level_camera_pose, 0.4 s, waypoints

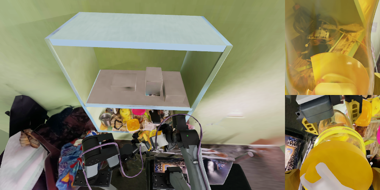R 119 665 278, -39 85 34, -30 -47 83, 79. L 43 788 319, 71 16 68, 53 51 -68, 88. Camera 886, 2 74 67, 100 -3 0
R530666320461585534470453583079 L511697330571516568553551432088

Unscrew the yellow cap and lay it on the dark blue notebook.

R530665319461586533469454583056 L511698329573517566551551431063
